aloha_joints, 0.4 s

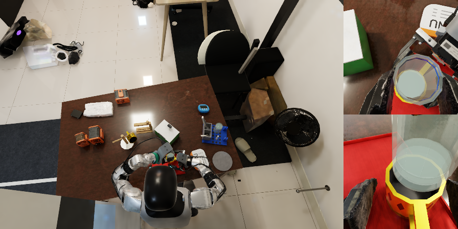R joints -19 -35 34 11 21 -13 44, 236 -25 28, 26 92 -31, 96 -27 0, 73. L joints -48 41 -28 -35 -71 74 8, 239 -20 116, 31 -70 -64, -92 -40 -1, 45. Camera -32 -31 1135, 46 0 -89, -3 -100 -1
[-0.839, 0.709, -0.489, -0.619, -1.238, 1.297, 0.143, 0.58, -0.333, -0.606, 0.597, 0.193, 0.359, -0.229, 0.768, 0.93]

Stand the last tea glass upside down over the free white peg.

[-0.825, 0.731, -0.398, -0.573, -1.261, 1.216, 0.017, 0.38, -0.236, -0.725, 0.508, 0.141, 0.496, -0.299, 0.859, 0.84]
